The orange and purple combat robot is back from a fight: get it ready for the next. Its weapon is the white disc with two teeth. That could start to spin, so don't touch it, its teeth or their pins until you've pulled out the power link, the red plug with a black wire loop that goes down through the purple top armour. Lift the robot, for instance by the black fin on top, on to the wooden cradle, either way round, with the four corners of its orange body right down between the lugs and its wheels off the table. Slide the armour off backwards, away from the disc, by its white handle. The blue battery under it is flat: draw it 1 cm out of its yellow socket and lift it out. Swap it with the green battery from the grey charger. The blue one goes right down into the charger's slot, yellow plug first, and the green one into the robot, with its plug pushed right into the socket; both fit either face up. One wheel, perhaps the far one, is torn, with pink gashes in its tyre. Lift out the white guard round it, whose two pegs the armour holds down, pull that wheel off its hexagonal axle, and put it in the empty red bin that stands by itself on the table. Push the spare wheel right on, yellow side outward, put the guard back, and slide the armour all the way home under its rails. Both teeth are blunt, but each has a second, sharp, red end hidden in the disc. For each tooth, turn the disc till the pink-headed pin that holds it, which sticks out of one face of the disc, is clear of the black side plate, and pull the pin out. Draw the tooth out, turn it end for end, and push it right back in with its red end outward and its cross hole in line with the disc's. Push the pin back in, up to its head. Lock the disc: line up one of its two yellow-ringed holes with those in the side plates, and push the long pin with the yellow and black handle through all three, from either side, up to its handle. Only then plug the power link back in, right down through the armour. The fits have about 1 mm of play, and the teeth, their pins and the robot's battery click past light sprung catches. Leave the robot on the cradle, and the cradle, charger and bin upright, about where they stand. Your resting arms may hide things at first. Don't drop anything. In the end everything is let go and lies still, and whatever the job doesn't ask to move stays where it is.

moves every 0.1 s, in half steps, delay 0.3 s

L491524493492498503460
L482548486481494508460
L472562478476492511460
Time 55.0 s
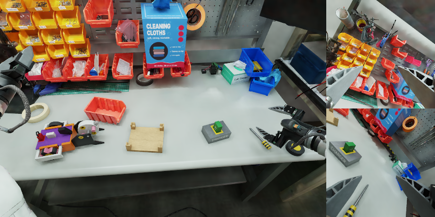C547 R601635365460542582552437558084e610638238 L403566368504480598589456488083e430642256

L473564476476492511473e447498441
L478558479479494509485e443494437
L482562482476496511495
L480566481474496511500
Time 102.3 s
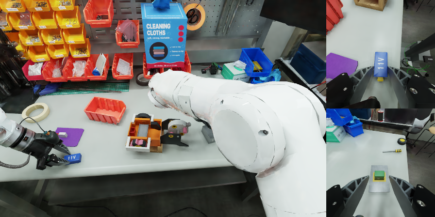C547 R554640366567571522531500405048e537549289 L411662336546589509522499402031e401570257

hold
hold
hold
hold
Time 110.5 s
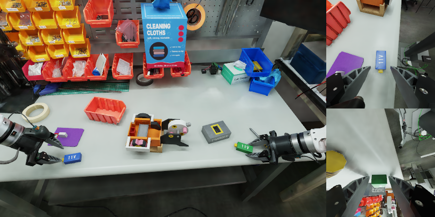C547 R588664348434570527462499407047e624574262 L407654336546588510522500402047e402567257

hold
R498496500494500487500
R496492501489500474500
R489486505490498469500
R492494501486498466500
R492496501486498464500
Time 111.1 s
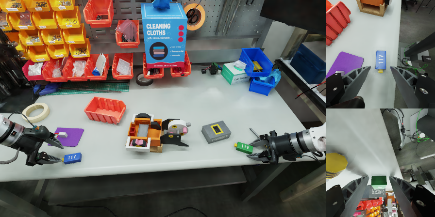C547 R588663349441577524461499408048e622571263 L407654336546588510522500402047e402567257

R492496501486498464500
R492496501486498464500
R492496503486498464500
R490498501486498466500
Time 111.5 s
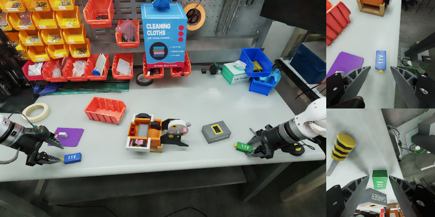C547 R588662349462591515461499408048e615560268 L407654336546588510522500402047e402567257

R490498501486498466500
R492498503486498464500
R491496505486498464500
R492496503486498466500
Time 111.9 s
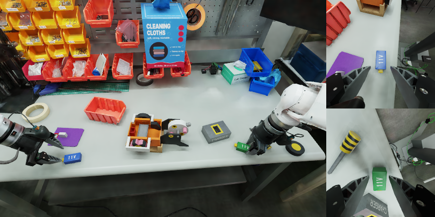C547 R587662349487599505461499408048e604552276 L407654336546588510522500402047e402567257

R492496503486498466500
R493498505486498464500
R493500505486498464500
R493502505486498466500
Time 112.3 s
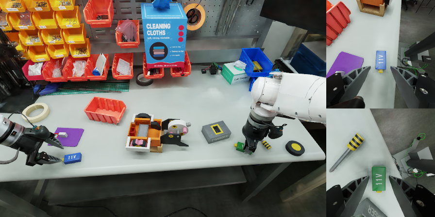C547 R585661349512599494461499408048e588549286 L407654336546588510522500402047e402567257

R495502505488498466500
R499502506491500473500
R500502504494500481500
R504500502497500490500
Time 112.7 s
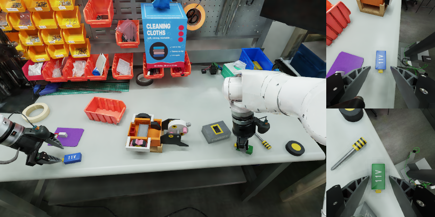C547 R584661349536592485462500408048e572552294 L407654336546588510522500402047e402567257

hold
hold
hold
hold
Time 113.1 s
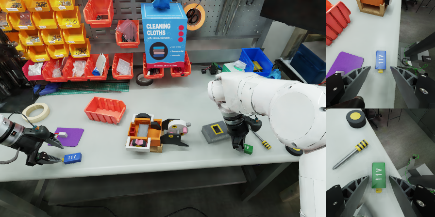C547 R584662350543588482462500408048e565555297 L407654336546588510522500402047e402567257

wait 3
R500500500500500500460
R500500500500500500460
R500500500500500500466
R500500500500500500469
R500500500500500500469
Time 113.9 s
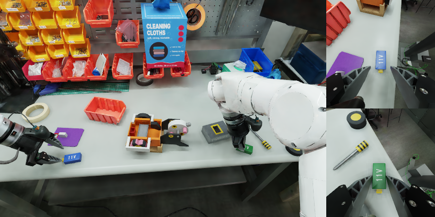C547 R584662350543588482462500408032e565555297 L407654336546588510522500402047e402567257

R500500500500500500469
R498472502500496502490
R494442501500492504490
R473420507501480508490
R455420505499468512490
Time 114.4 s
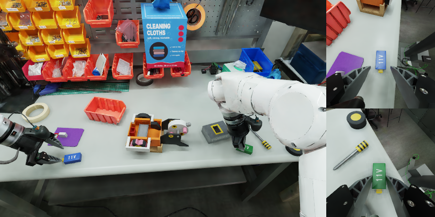C547 R584660349543588482463499407032e565553296 L407654336546588510522500402047e402567257

R435424506499462512490
R427432507499462512490
R416440508499460512490
R414446510501460510490e467468472
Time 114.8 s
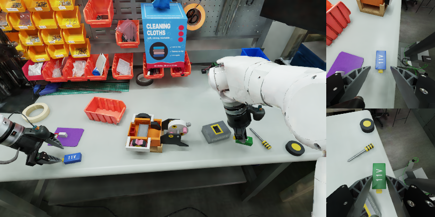C547 R576644351540591490481497402032e564544290 L407654336546588510522500402047e402567257

R418456508501466508490e465474476
R431462508501470506490
R441470507501474506490
R438468509501474504490
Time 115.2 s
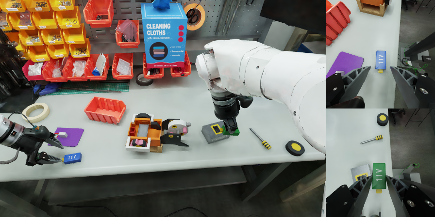C547 R560634353535594499509496400032e560537284 L407654336546588510522500402047e402567257

R433470508501472504490
R437472508501474504490
R437472508501474504490
R433470508503472504490e470490484
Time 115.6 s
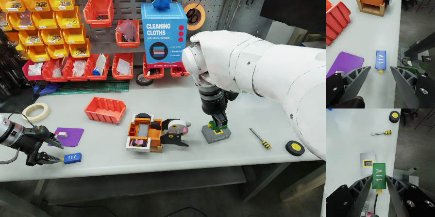C547 R547628354531595506528497404032e555535282 L407654336546588510522500402047e402567257

R435472506504474502490e470490484
R438474509504474500490
R433474508504472502490
R435476506504474502490
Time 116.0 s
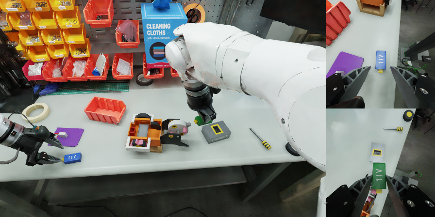C547 R535623355527595512545499411032e551534280 L407654336546588510522500402047e402567257

R435476508504474502490
R430474510504470502490
R435478506504472500490
R435480506504474500490e467504492
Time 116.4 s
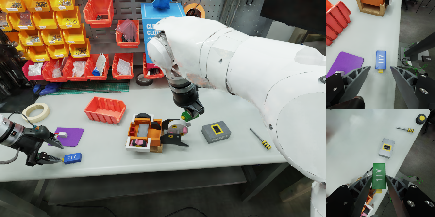C547 R522618357523595519561501421032e546533278 L407654336546588510522500402047e402567257

R429480507504472500490
R435480508506476501490
R435488508506474499490
R429494507504472499490
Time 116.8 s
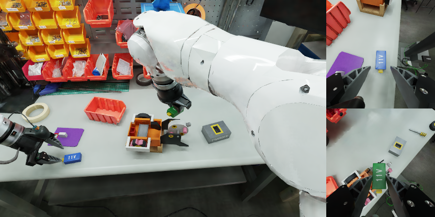C547 R509614358519595526576503435032e541534277 L407654336546588510522500402047e402567257

R431498506504474499490
R439518507506474499490
R443540505506470499490
R454546498502474496490e495514511
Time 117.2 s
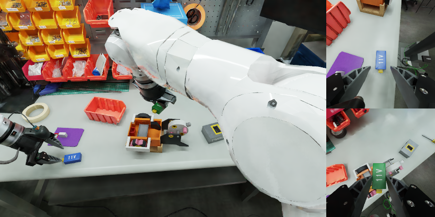C547 R496612360515594532586504450032e535537277 L407654336546588510522500402047e402567257

R468552498504476497490e504510515
R472562499504474499490
R480564496504476497490
R491536495502486496490
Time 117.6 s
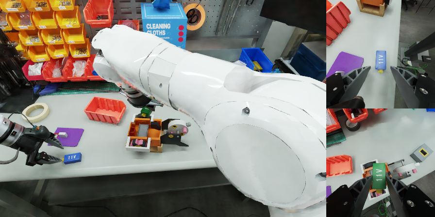C547 R486620362510592539594504467031e532539278 L407654336546588510522500402047e402567257

R496530498502490496490e512508516
R494530501504488497490e518510520
R489538493500486500490
R491528495500488500490
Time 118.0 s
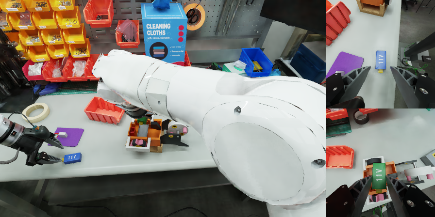C547 R484629362508590544598502479031e533540280 L407654336546588510522500402047e402567257

R496522498500492498490
R498516498500494498490
R496514498502494500490e512508514
R498514500502494500490e516508516
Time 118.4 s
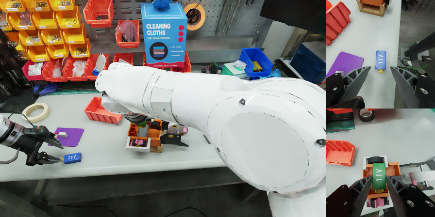C547 R483635361505589545599501487031e535541282 L407654336546588510522500402047e402567257

R495516495500494500490
R494516497500494500490
R496512498
R500506498
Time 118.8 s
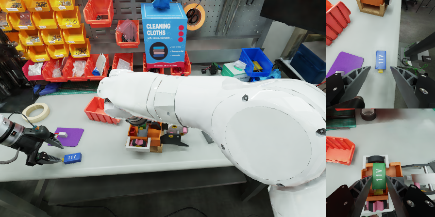C547 R482638362504589546600501491031e536542284 L407654336546588510522500402047e402567257

Re507504507
Re507504507
hold
hold
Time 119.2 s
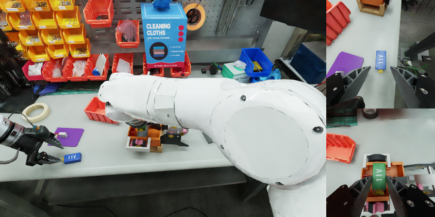C547 R482639362503588547600500492031e536543284 L407654336546588510522500402047e402567257

hold
hold
R498500498502498498490
R496502498
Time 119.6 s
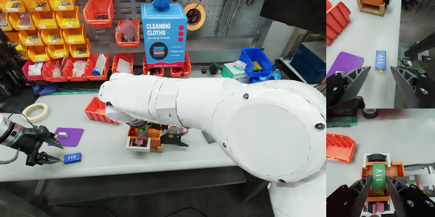C547 R482640361503589546600501492031e537543285 L407654336546588510522500402047e402567257

R496504498
R498506500
R500512500
R500516498
R502514498
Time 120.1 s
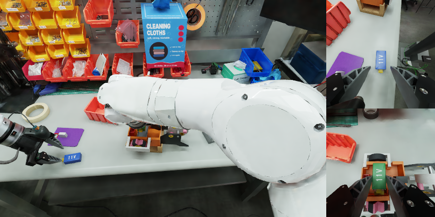C547 R481640361503588547600500493031e537543285 L407654336546588510522500402047e402567257

R500514500e507508509
R500516500e507510511
R500512498
R500510500
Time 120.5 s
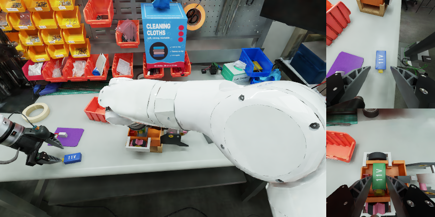C547 R482642361503588547600500493031e536544285 L407654336546588510522500402047e402567257

R500514500
R500514500
R502514500
R502516500
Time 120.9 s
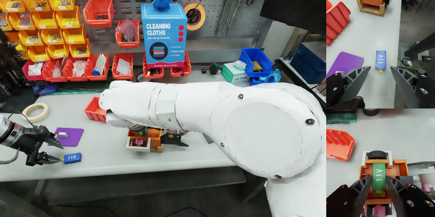C547 R481644361503588547600500493031e537545287 L407654336546588510522500402047e402567257

R502514500
R500514498
R500514500
R500514500
